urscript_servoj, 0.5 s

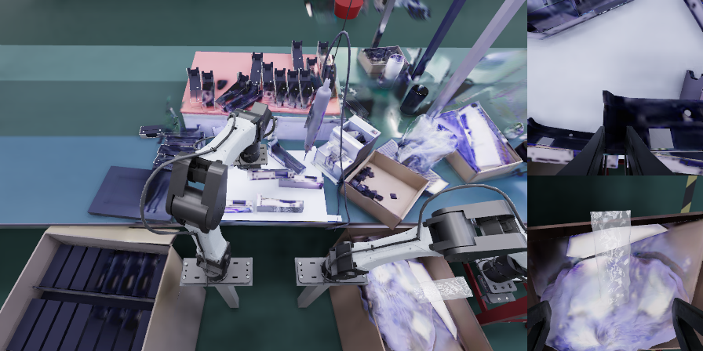R joints -94 125 89 -48 -1 -8, -24 -604 9, 1 -12 -99, -100 -8 0, 97. L joints -21 92 73 -63 -5 -25, 299 76 126, 16 4 -99, 8 -100 -2, 17. Camera -197 44 843, 54 -2 -84, -1 -100 1
servoj([-1.6374, 2.1798, 1.5600, -0.8300, -0.0180, -0.1417]) # right
rq_move(2) # right
servoj([-0.3599, 1.6081, 1.2661, -1.0925, -0.0933, -0.4325]) # left
rq_move(210) # left

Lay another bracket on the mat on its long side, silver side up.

rq_move(1) # right
servoj([-0.4047, 1.9304, 1.6463, -1.5361, 0.1054, -0.4052]) # left
rq_move(247) # left
